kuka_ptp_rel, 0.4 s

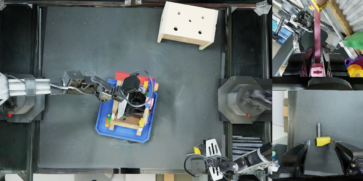R joints 61 -2 51 -29 31 77, -231 -286 25, -8 31 -95, 99 15 -3, 53. L joints 8 13 31 50 -38 -71, -36 -64 162, -36 -89 -28, 81 -15 -56, 12. Camera -4 -1 859, 5 -2 -100, 1 -100 2

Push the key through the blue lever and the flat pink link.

R: PTP_REL {A1 -0.26, A2 0.94, A3 0.07, A4 -0.82, A5 -0.95, A6 0.71}
L: GRIP(0.0)
